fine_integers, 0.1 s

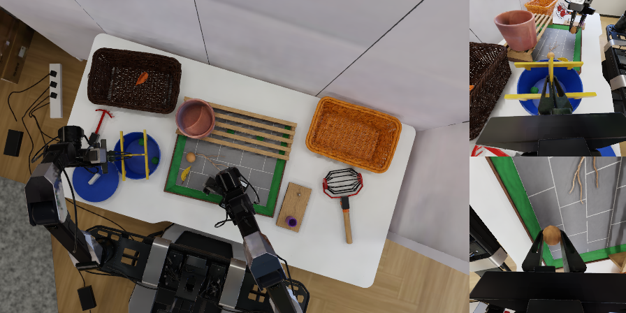R 326 -44 71, 8 18 -98, 96 -27 3, 31. L 349 307 133, 31 -89 -34, -94 -33 -2, 4. Camera 395 -37 1415, 3 1 -100, 27 -96 0
32635,-4409,7142,-24135,-18444,-2621,3075,34923,30700,13290,17389,-12493,12374,396

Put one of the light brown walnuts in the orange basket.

36618,-8852,8705,-26526,-15354,-4670,0,34934,30581,11585,17415,-12386,12306,0
